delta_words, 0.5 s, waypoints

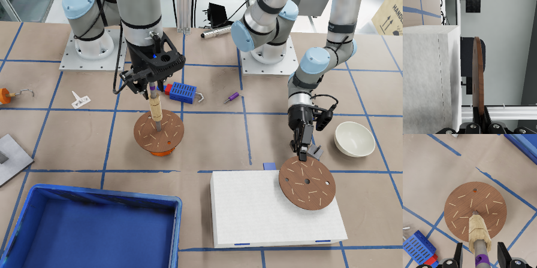R -92 531 431, 0 100 -2, -81 -1 -59, 43. L 339 688 327, -15 0 -99, 0 -100 0, 6. Camera 813, 5 86 50, 100 -6 0

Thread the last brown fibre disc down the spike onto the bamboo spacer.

R left 4 away 3 open 7 L right 0 close 6
